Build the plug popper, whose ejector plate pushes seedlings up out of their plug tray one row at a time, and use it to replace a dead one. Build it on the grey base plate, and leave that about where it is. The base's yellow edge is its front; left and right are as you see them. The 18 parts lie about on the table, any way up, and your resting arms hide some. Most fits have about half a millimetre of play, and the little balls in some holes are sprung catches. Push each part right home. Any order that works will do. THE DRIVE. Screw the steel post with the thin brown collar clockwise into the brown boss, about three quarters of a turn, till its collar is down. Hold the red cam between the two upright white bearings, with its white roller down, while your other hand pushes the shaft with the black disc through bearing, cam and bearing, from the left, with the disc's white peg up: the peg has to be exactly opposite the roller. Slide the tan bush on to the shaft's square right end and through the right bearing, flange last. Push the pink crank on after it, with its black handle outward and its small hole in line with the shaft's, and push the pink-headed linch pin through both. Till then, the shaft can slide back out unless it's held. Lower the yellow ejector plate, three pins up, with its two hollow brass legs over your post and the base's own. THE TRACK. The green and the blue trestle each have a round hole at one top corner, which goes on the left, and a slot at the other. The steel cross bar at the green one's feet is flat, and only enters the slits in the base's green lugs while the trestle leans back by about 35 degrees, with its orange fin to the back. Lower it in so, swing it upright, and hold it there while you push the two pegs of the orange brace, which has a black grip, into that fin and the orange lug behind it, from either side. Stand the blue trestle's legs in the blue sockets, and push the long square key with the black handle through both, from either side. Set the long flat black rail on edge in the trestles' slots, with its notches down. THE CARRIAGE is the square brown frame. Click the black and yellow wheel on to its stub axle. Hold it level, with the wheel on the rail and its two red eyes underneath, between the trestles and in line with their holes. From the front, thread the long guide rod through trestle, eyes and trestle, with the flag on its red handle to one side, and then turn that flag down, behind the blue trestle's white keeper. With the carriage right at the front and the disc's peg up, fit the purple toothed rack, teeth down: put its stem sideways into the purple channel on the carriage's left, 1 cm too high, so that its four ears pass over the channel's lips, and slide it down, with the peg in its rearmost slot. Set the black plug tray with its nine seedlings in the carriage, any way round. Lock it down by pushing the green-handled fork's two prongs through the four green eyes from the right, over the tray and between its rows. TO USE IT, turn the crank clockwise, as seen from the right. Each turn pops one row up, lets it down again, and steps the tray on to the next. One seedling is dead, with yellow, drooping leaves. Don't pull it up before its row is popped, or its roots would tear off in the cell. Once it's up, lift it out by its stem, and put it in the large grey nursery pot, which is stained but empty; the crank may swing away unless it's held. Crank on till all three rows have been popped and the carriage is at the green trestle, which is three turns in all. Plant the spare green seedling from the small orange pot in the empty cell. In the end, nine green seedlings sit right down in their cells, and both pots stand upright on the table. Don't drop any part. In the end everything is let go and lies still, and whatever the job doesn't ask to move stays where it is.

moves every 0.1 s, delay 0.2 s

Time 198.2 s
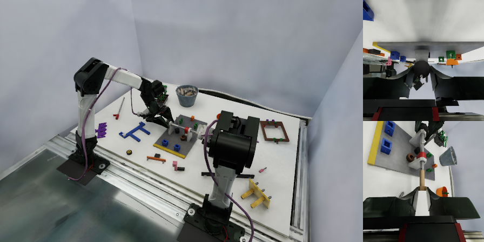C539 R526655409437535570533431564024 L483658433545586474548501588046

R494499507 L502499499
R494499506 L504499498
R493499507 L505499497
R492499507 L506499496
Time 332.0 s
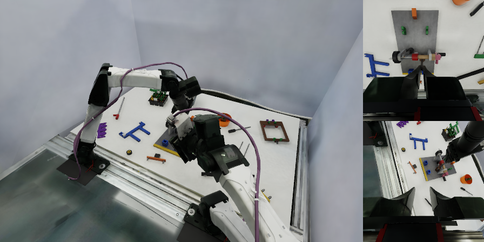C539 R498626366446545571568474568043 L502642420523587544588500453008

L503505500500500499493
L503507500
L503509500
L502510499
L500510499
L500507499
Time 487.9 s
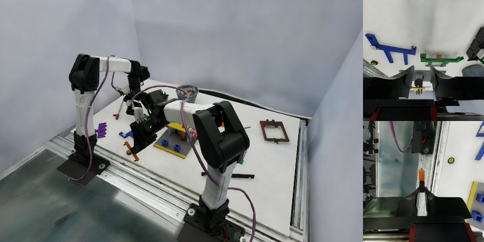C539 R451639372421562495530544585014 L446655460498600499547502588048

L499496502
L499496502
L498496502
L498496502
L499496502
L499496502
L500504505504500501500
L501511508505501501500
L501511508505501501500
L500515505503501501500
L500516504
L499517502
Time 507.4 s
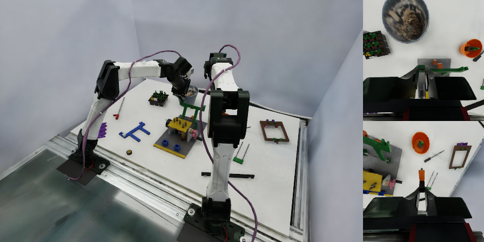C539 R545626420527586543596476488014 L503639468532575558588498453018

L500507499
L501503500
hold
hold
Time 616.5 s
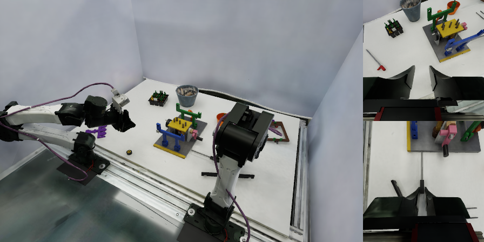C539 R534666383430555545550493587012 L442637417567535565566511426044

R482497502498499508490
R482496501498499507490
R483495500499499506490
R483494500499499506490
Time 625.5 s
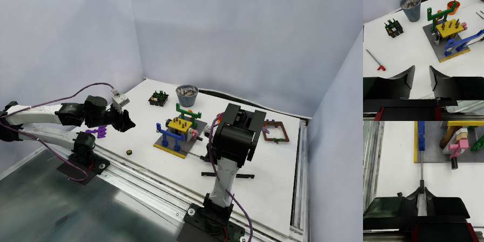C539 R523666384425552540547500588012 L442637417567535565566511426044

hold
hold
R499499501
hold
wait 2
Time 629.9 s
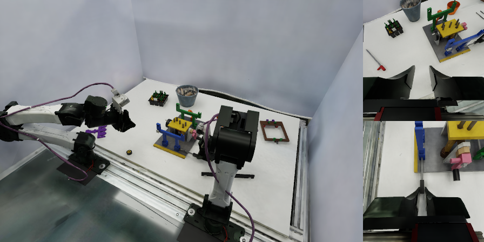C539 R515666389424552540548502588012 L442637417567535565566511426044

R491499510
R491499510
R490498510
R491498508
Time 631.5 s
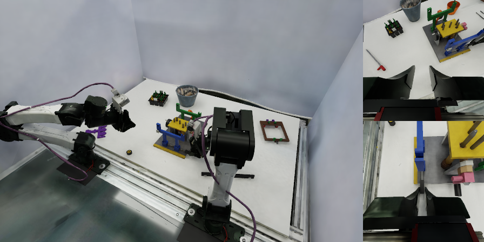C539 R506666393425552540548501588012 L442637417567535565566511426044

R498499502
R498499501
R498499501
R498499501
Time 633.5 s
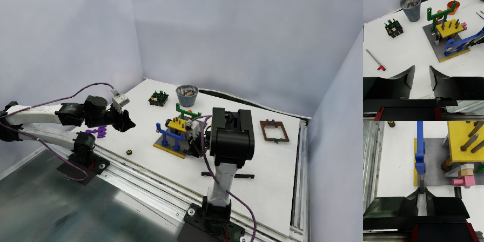C539 R504667395425552540548500588012 L442637417567535565566511426044

R490498508
R489498508
R489499507
R491498505
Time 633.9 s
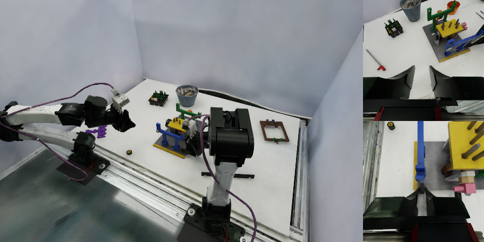C539 R501667396425552541548500588012 L442637417567535565566511426044

R493499505
R495498504
R495499503
R495499503
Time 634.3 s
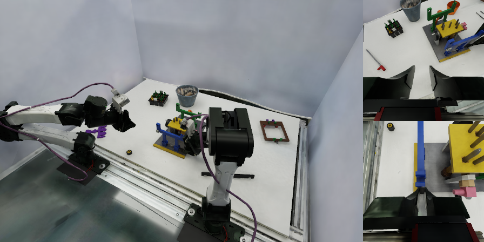C539 R500667397425552541548499588012 L442637417567535565566511426044

R496498503
R496498503
R496499503
R496498503
R496498503
R496498503
R496498503
R496499503
R496499503
R497498502
R498498502
R499498501
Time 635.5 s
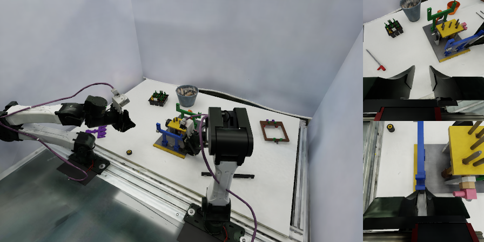C539 R499667397425552541548500588012 L442637417567535565566511426044

R499498501
R499498501
R499498501
R499498501
R499498501
R499499501
R499499501
R499499501
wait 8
R501499500
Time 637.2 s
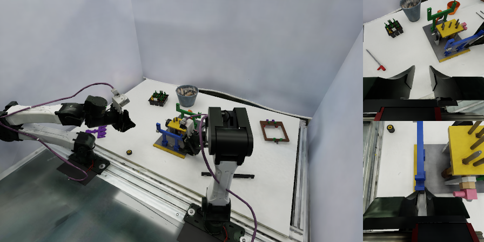C539 R499667397425552541548500588012 L442637417567535565566511426044

R503498499500500500490
R503498499500500500520
R503498499500500500520
R503499499500500500519
R506502499
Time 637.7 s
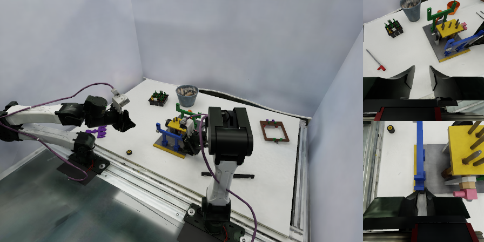C539 R498666397424551540548501588020 L442637417567535565566511426044

R507504499500502497500
R508504499500502496500
R508504500500502496500
R508504500500502496500
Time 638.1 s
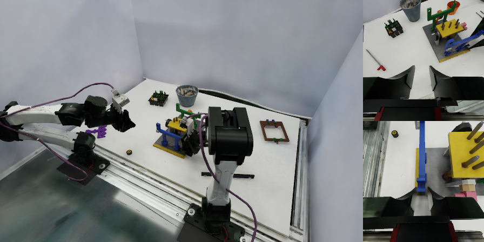C539 R497665397422549539546503588031 L442637417567535565566511426044

R508504500500502496500
R508504500500502496500
R508504500500502496500
R508504500500502496500
R508504500501502496500
R507503501501502496500
R507503501501502496500
R507503501501502496500
R506503501502502496500
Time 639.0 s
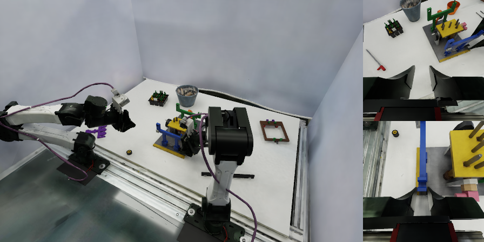C539 R497665396422549539546504588031 L442637417567535565566511426044

R506502502502502496500
R507502502502502496500
R506502502502502496500
R506502502502502496500
R506502502502502496500
R506502502502502497500
R506502502502501497500
R505502501502501497500
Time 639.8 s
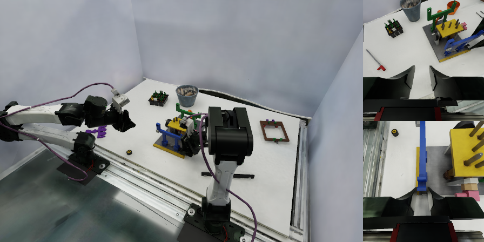C539 R498666396423550539547504588031 L442637417567535565566511426044

R505501501502501497500
R505501501502501497500
R505501501502501497500
R505501501501501498500
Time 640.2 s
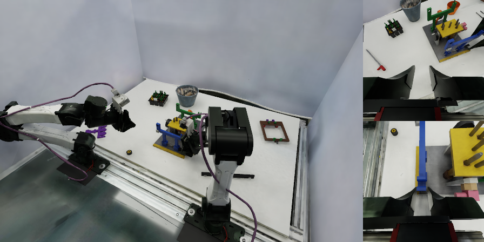C539 R498666397423550539547503588031 L442637417567535565566511426044

R505501501
R504501501
R504501501
R505501501
R504501501
R505493497500500498500
R505485493498499498500
R508477487496499499500
R510471484495499499500
R517470476492503499505
R521472469489506499505
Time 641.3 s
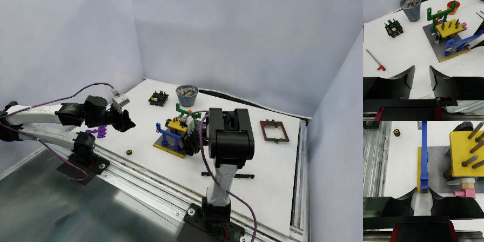C539 R499662395423552538546504588031 L442637417567535565566511426044

R524476465485511498500
R525481465482515496500
R522489467479517496500
R520497469476519496500
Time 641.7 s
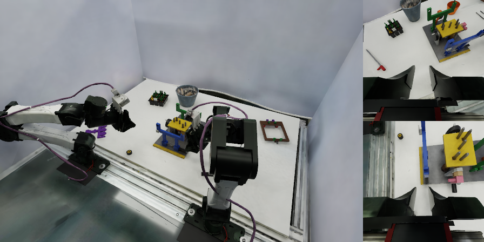C539 R505652389427555539552509585035 L442637417567535565566511426044

R517502471475521497500
R516505474475522497500
R515505477476522497500
R515504480477523496500
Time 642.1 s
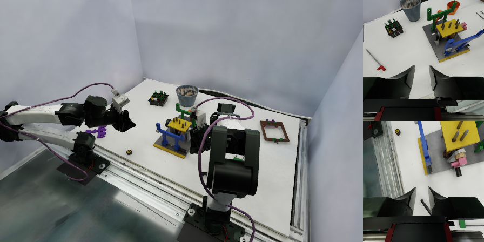C539 R509649382434564539565522573035 L442637417567535565566511426044

R514504482478523496500
R513505482479524495500
R513505484480524495500
R513505485480525495500
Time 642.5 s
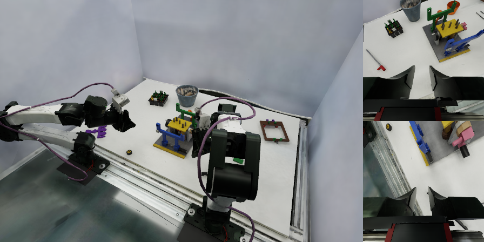C539 R512650376443573537577533554035 L442637417567535565566511426044

R513506487481525495500
R513506488481526494500
R513506489482526494500
R512506490483526493500
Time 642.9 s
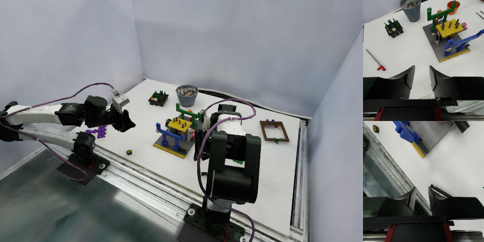C539 R515652372453581534587538530035 L442637417567535565566511426044

R511506491483526493500
R511507491484526492500
R512507493484527492500
R513508493485527492500
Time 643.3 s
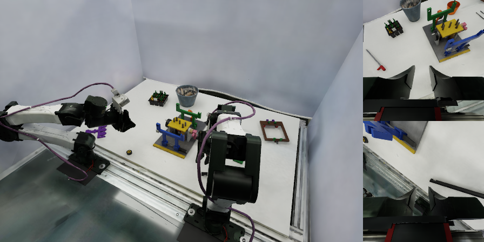C539 R517653370464588530593537503035 L442637417567535565566511426044

R514508494486528491500
R514508494486528491500
R514508495487528490500
R514508496488528490500
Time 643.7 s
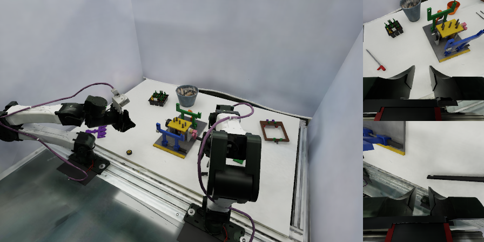C539 R520655368475593527592531477035 L442637417567535565566511426044

R515507496489529489500
R515507497490529488500
R517506497491529487500
R517506498492529487500
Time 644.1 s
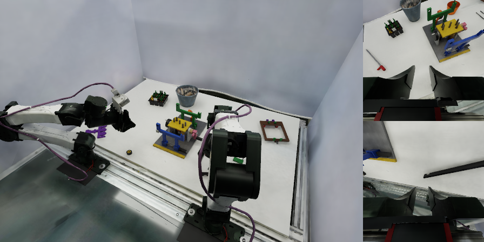C539 R522656367486597522585523452035 L442637417567535565566511426044

R519506498493530487500
R519505498494530486500
R520505498495529485500
R521504498496529485500
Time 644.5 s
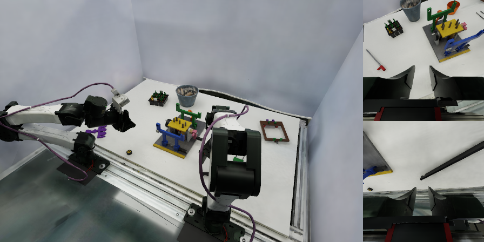C539 R525657367499598518572513431035 L442637417567535565566511426044

R522503498497529484500
R524502498497529484500
R524501497498529483500
R525501497499529482500
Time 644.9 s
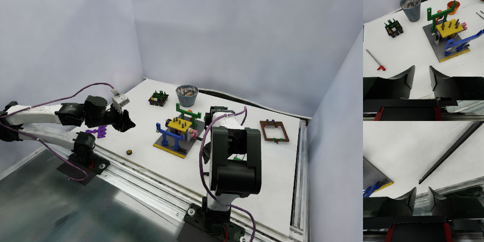C539 R528658367512598514553505415035 L442637417567535565566511426044

R526499496500528481500
R527498495500528481500
R529497494500528481500
R530495493501527480500
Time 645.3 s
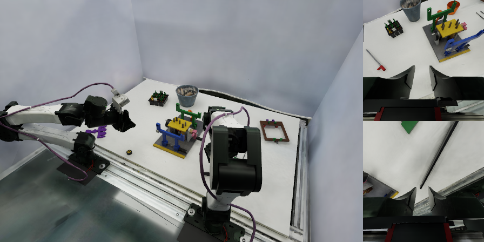C539 R532658368525596510531502405035 L442637417567535565566511426044

R529493494502524480500
R528491495504522481500
R527496497504517483500
R526502497503513485500
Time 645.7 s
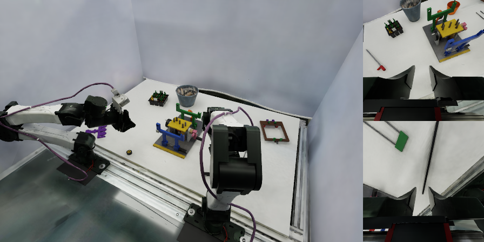C539 R537658368538593505508502400035 L442637417567535565566511426044

R521503497501509488500
R519508493499506490500
R517511489496504491500
R516513486494503492500
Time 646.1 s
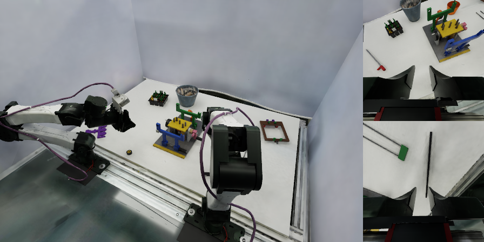C539 R540657369544590505497507400035 L442637417567535565566511426044

R516513485494503492500
R516513485494503492500
R515511485494502492500
R515507486494503492500
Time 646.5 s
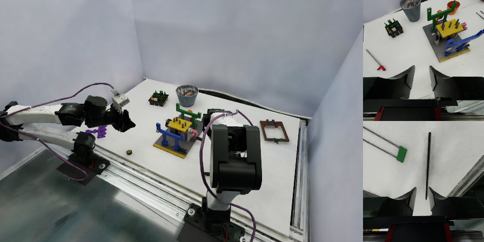C539 R541659368545589504496506400035 L442637417567535565566511426044

R514503486495503492500
R514503486495503492500
R514503487495503493500
R514503488496503493500
R513503488496503493500
R513503488496502493500
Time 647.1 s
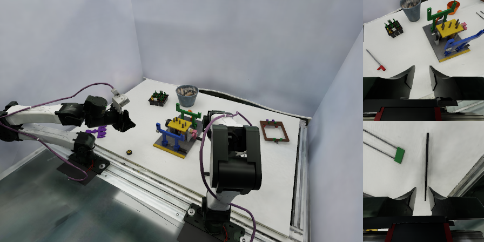C539 R542660367545589503495506400035 L442637417567535565566511426044

R512503488496502493500
R512503488496502493500
R512503488496502493500
R512503488496502493500
R512503488496502493500
R511502490496502493500
R510500493497502494500
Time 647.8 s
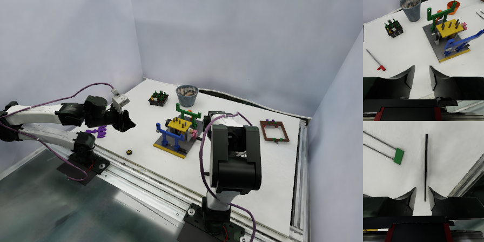C539 R542660367546589502495505400035 L442637417567535565566511426044

R506499496498501496500
R504500496498501498500
R503500496
R503500496
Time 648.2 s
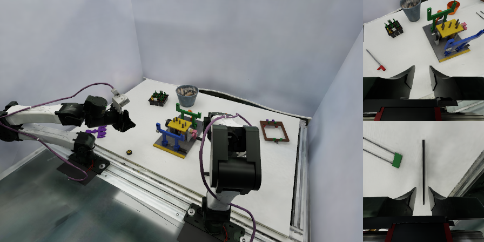C539 R544661365550587500494504400035 L442637417567535565566511426044

R502500496
R502500496
R502500496
R502500497
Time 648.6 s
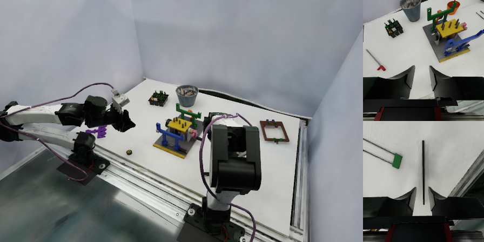C539 R545661365550587500493504400035 L442637417567535565566511426044

R502500497
R502500496
R502500496
R502500497
R502500497
R505508501500499498500
R507514505501499498500
R507514505
R508515505
R507515503499498498500
R507514501498498498500
R506513501498498498500
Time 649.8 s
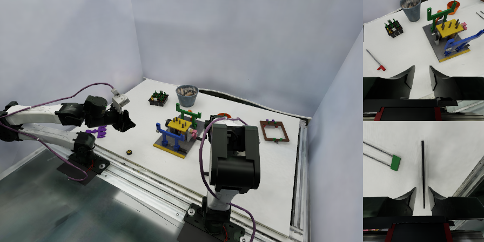C539 R546664365550587500492505400035 L442637417567535565566511426044

R506511501499498498500
R506510502
R505510499498498499500
R505509498497498499500
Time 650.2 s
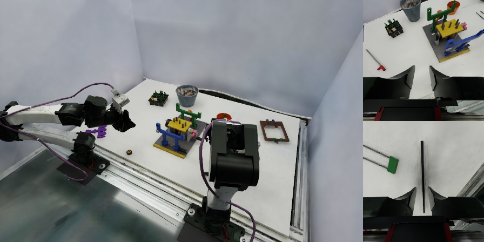C539 R547668365550586500492505400035 L442637417567535565566511426044

R504510496496498499500
R503508496496498499500
R503506498497498499500
R503504499498498499500
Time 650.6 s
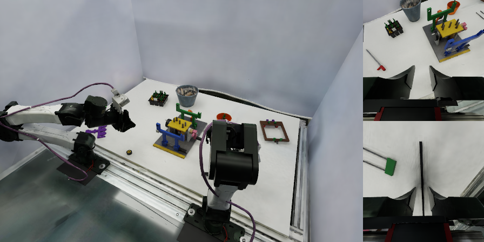C539 R548670364550586499491504400035 L442637417567535565566511426044

R503503499
R502503499498498499500
R502502499498498499500
R502502499498498499500
